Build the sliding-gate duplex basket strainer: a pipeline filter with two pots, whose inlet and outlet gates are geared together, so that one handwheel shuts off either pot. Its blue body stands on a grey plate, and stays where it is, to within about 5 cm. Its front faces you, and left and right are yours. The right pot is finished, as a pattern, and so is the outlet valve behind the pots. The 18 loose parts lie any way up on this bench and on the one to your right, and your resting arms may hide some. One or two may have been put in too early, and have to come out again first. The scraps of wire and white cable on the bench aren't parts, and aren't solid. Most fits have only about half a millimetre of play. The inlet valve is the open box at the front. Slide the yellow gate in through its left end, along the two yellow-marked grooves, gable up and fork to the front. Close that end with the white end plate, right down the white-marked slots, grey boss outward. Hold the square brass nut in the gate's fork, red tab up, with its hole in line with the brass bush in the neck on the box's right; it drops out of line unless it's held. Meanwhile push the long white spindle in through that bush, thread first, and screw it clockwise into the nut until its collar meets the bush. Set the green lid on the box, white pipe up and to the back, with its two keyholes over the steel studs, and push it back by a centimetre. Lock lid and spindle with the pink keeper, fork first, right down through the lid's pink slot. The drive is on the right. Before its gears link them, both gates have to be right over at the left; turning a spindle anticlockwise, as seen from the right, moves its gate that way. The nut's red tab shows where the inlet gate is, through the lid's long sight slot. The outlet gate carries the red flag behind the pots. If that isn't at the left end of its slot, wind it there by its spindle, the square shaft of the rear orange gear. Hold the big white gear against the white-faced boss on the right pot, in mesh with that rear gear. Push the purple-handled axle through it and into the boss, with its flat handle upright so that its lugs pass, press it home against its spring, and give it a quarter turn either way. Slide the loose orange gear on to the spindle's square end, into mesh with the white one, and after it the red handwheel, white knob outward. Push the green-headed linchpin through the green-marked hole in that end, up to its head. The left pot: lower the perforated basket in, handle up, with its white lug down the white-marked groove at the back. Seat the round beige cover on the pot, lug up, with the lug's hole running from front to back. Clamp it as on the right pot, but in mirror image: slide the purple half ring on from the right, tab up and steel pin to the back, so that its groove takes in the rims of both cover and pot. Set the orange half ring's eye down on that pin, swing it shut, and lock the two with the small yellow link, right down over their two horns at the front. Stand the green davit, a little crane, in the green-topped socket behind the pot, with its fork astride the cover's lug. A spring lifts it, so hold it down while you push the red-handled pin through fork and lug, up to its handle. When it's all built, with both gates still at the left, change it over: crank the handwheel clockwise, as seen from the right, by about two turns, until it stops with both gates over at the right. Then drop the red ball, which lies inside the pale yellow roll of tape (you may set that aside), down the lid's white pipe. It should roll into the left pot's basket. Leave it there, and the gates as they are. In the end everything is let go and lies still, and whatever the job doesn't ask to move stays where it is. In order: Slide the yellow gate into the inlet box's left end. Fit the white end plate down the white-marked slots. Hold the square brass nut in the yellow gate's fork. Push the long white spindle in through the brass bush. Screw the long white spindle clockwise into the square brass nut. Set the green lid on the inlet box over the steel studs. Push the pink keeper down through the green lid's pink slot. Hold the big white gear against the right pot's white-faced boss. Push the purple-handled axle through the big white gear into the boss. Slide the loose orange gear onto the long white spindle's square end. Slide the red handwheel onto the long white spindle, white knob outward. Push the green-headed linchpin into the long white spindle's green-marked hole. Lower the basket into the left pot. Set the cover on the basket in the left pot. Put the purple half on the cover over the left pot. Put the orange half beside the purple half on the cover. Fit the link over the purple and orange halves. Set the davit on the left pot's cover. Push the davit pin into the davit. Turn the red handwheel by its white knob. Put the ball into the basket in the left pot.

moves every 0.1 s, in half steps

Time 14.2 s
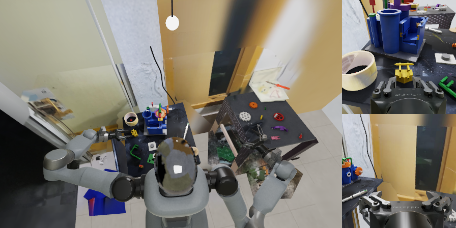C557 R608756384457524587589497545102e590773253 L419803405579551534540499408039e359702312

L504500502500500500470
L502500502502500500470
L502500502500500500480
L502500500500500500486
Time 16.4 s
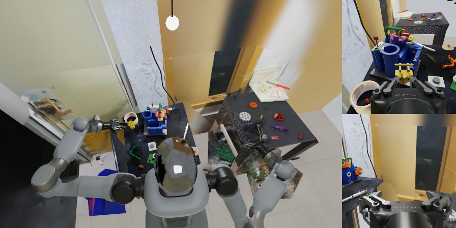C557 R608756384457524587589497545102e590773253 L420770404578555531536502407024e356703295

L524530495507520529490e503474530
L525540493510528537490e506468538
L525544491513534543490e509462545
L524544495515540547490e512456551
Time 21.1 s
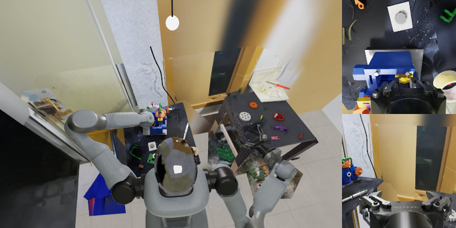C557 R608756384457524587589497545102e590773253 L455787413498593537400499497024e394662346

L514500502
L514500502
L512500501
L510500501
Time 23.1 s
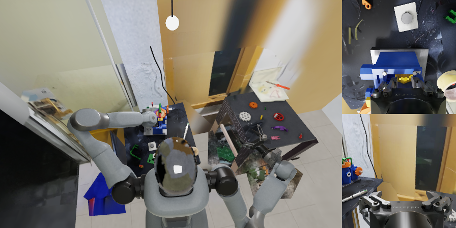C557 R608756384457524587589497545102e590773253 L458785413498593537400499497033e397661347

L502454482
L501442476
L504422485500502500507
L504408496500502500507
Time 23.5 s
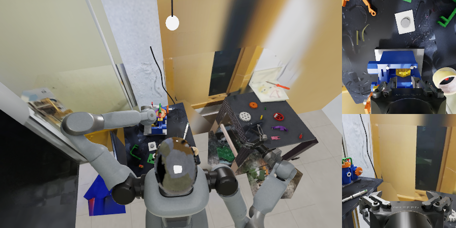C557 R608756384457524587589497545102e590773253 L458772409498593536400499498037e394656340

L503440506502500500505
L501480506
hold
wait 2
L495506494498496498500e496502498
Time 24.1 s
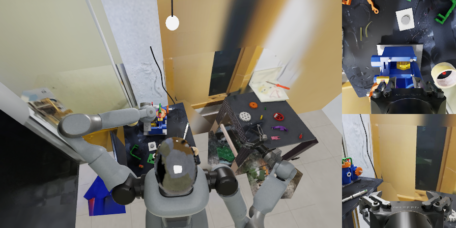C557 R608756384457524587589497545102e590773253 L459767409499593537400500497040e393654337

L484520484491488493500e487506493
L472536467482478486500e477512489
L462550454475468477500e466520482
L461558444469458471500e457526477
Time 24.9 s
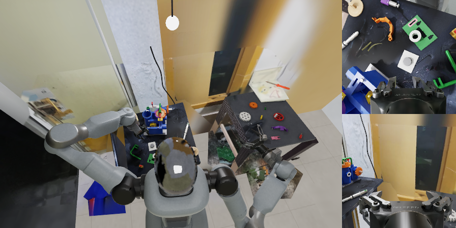C557 R608756384457524587589497545102e590773253 L450786386532595501428525435040e377665327

L496542450462432454500e449548456
L498534464462430454500e453550455
L497528478465430456500e457550457
L493528489467434461500e463548458
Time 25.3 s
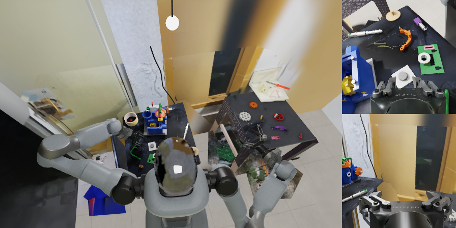C557 R608756384457524587589497545102e590773253 L451792379562579501479518404040e367675318

L487526495472440465500e469544461
L484524502474446471500e474540465
L482522502479456476500e480534470
L484518504486468483500e487524477
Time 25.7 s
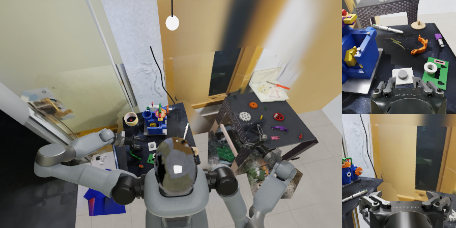C557 R608756384457524587589497545102e590773253 L449796379574566513514503401040e363682312

L488514501491482491500e492514487
L494506503498492498500e498504496
hold
hold
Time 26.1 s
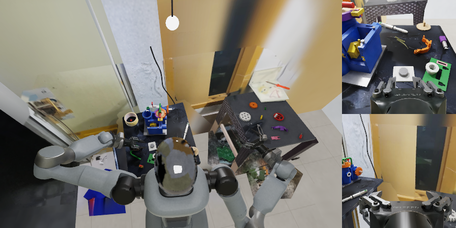C557 R608756384457524587589497545102e590773253 L447798379575564517523499403040e362684311

hold
hold
L523520503
L543538507
L547538503
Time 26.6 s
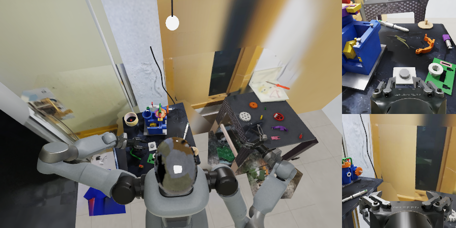C557 R608756384457524587589497545102e590773253 L452803381574564517523500403040e363685317

L539530504
L525520505
L515512504
L508508503
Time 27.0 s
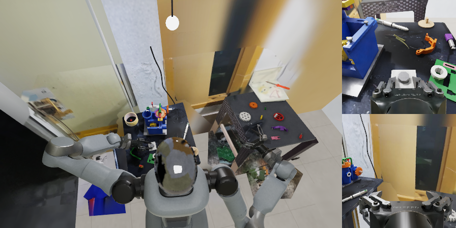C557 R608756384457524587589497545102e590773253 L457806381575564517523499403040e365686323

L506504501
L502502502500502500470
L500500502500502500470
L500500502500500500480
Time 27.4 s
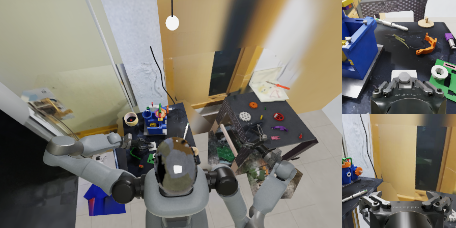C557 R608756384457524587589497545102e590773253 L458807381575565516522499402025e366686324

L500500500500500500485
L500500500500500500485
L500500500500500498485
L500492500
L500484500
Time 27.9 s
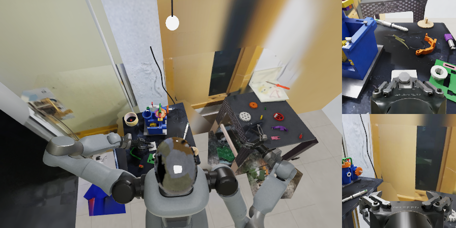C557 R608756384457524587589497545102e590773253 L457806381575564516522499402026e365686323

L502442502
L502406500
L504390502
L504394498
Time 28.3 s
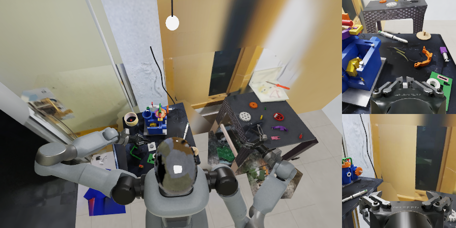C557 R608756384457524587589497545102e590773253 L457788381575564516522499402010e363681312

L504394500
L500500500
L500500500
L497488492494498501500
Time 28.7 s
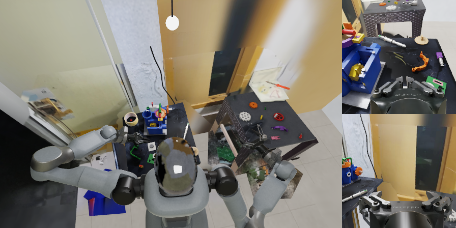C557 R608756384457524587589497545102e590773253 L457781381575564516522498403010e363679307

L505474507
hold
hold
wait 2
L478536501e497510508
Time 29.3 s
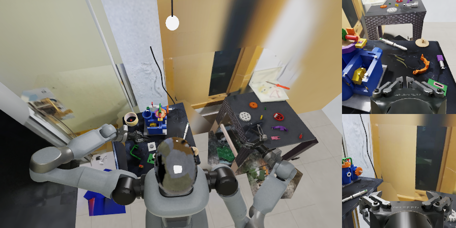C557 R608756384457524587589497545102e590773253 L457780381575564516522499402010e362679306

L436606489500498500500e494532521
L421628479498494500500e492538521
L454574483496496502500e495520511
L488516499
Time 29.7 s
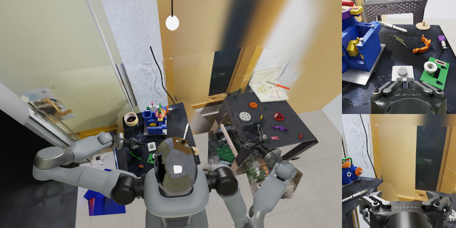C557 R608756384457524587589497545102e590773253 L447798378575565517523498403010e361684309

L500498504
hold
hold
L521520506500500500530
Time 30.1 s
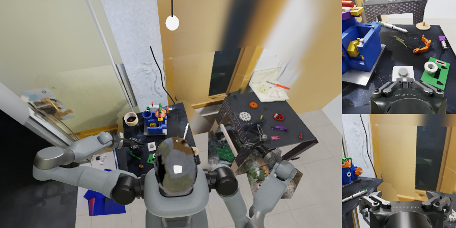C557 R608756384457524587589497545102e590773253 L448798379574565517523499403014e362684310

L541540509500500500530
L545540507500500500521
L537532506500500500506
L525520503
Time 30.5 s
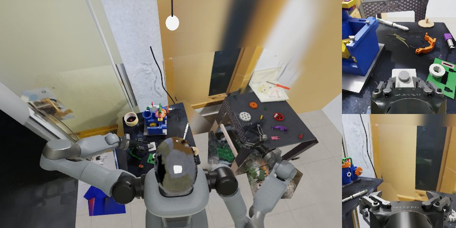C557 R608756384457524587589497545102e590773253 L455805380574565517524499403039e364686320

L514512502
L509506505
L506504503
L502502502500500498470
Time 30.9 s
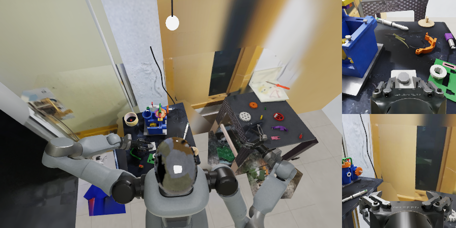C557 R608756384457524587589497545102e590773253 L457807381574565517523499403035e365686323

L500500502500500498470
L498500502500500500480
L500502500500500500485
L500500500500500500485
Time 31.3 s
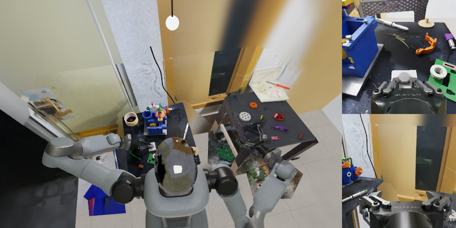C557 R608756384457524587589497545102e590773253 L457807381575564517523499403026e365686323

L500500500500500500485
L500492500
L500482500
L502442500
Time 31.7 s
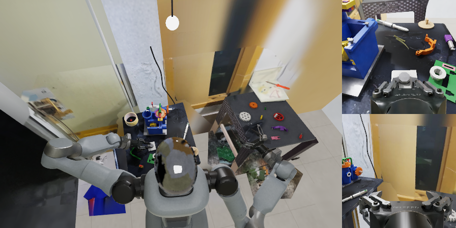C557 R608756384457524587589497545102e590773253 L456803381574565517523499403026e364685320

L502408500
L504392502
L504394500
L504394500
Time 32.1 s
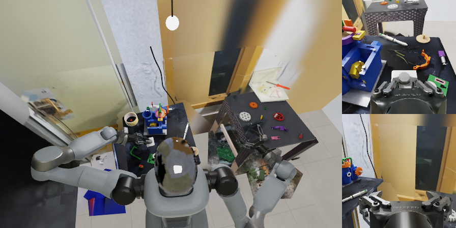C557 R608756384457524587589497545102e590773253 L456782381574565517524498403026e362679306

L504392500
L502436500
L502482500
L500504496
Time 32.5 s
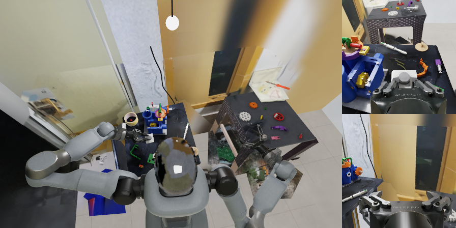C557 R608756384457524587589497545102e590773253 L457772381575564517523499403026e362676300

hold
hold
L502498502498498498490e500502500
L505492507495490491490e495512494
L508484517492480479490e490524487
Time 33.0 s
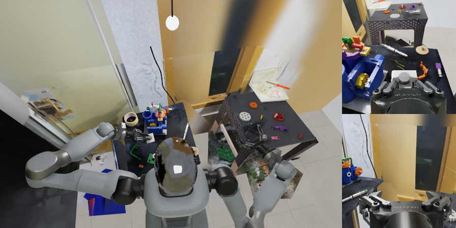C557 R608756384457524587589497545102e590773253 L458770382577561519528495404026e362678299

L507480527487472471490e486536482
L506474536482464464490e483548478
L501470544477458456490e483558472
L496470549474456451490e483566472
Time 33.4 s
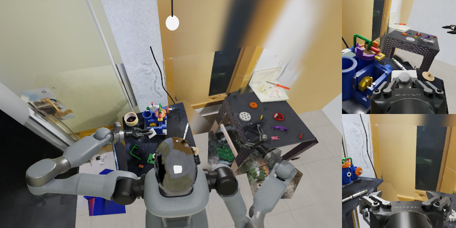C557 R608756384457524587589497545102e590773253 L459764389585540534548469418026e358689294

L486474556470454447490e485572472
L480480557465454444490e489578473
L474490557463454444490e491580475
L470502554461458442490e495582476
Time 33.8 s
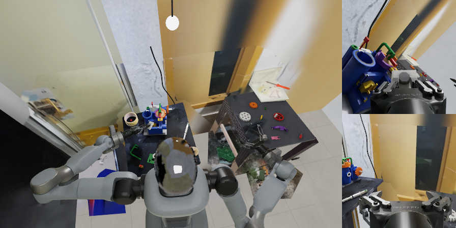C557 R608756384457524587589497545102e590773253 L455760401581516556549429449026e356705289

L471510548461462442490e500584480
L475522543461466444490e504580485
L478526537464470448490e509574487
L485534530466476452490e509568491
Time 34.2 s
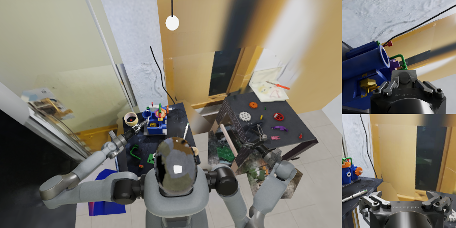C557 R608756384457524587589497545102e590773253 L451764410569503572522404482026e357721285

L493532523471482459490e511558495
L496532517476486467490e510546497
L497524512481490476490e508534497
L499516506488494487490e506520497
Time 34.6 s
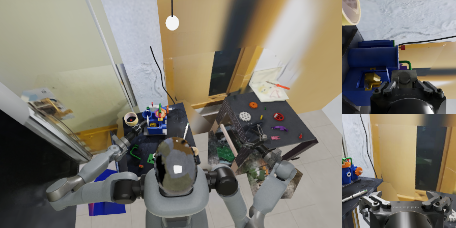C557 R608756384457524587589497545102e590773253 L450770413563500578501400499026e359730285

L498504502497498494490e502508500
hold
hold
hold
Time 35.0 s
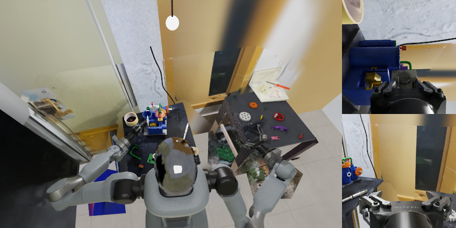C557 R608756384457524587589497545102e590773253 L450770413563500578500400500026e359731285

hold
L500502502
L500506500500502502490
L500512500
L498514500
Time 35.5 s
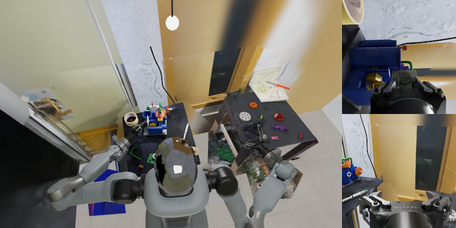C557 R608756384457524587589497545102e590773253 L450771413563500577500400500026e359732285

L500514500
L500514500
L500514500
L498512500
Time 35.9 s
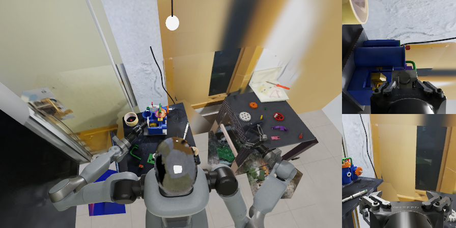C557 R608756384457524587589497545102e590773253 L450774413563500578500400500026e360734285

L498512500
L500516500
L500514500
L500512500500500500514
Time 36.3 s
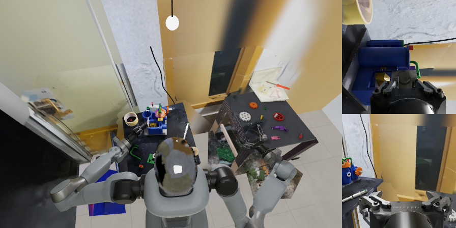C557 R608756384457524587589497545102e590773253 L450776413563500578501400500026e361736284

L500512500
L500512500
L500514500500500500492
L500514500500500500490
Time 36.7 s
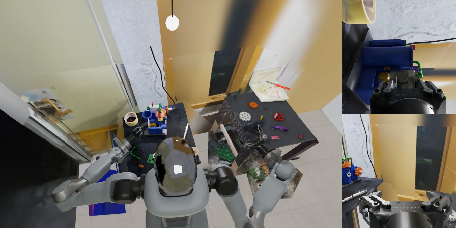C557 R608756384457524587589497545102e590773253 L450779413563500577500400500033e362738284

L498514500500500500493
L498512500
L498514500
L500512500
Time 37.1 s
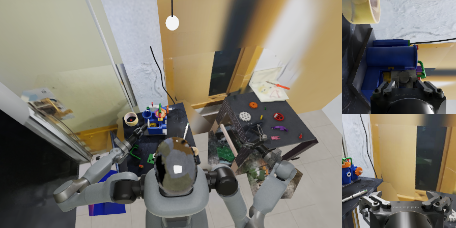C557 R608756384457524587589497545102e590773253 L450781413563500577500400500029e362740284

L500512502
L500514502
L498514500
L498514500
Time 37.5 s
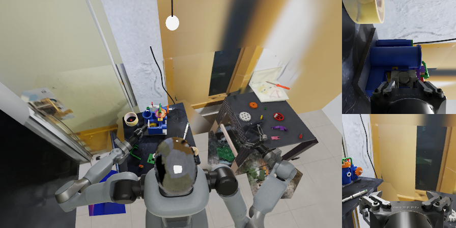C557 R608756384457524587589497545102e590773253 L450784413563500577500400500029e363742284

L498514500
L500512500
L500512500
L500514500
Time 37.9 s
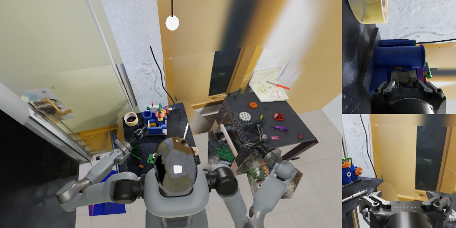C557 R608756384457524587589497545102e590773253 L450786413563500577500400499029e364744284

L498514500
L498510500
L498506500
L500506500
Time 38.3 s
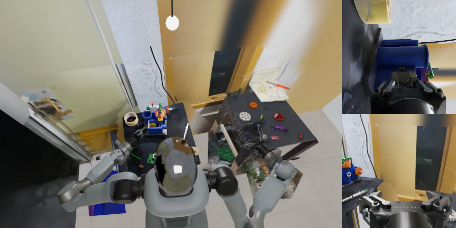C557 R608756384457524587589497545102e590773253 L450789413563500577500400500029e364745284

L500506500
L500504500
hold
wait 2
L500502500500500500508
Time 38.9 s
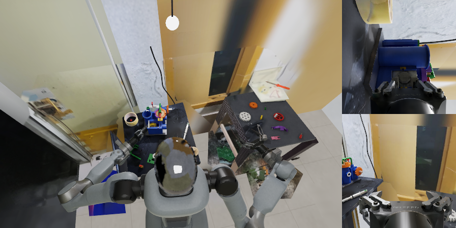C557 R608756384457524587589497545102e590773253 L450789413563500577500400499029e365746284

L500500500500500500508
L500500500500500500505
hold
hold
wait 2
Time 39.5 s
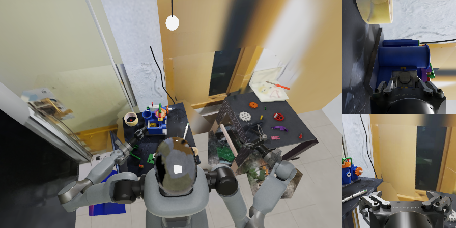C557 R608756384457524587589497545102e590773253 L450789413563500577500400500035e364745284

R494500503500494496460 L493500491
R487502506501486490460 L484500482
R483504508501482488460e551456488 L472484467
R485506510499484490460e554448484 L465464460
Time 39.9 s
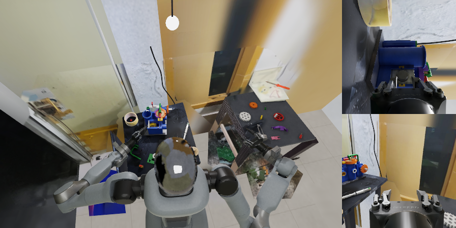C557 R605755385450525583584490553055e596769253 L445787409563500578500400499035e362739283

R485510508497484488465 L467456456
R491506505499490494478 L484474470
R485506508501484490492 L500490480507512509486
R475510513500476484500e559450507 L502492480514522518486
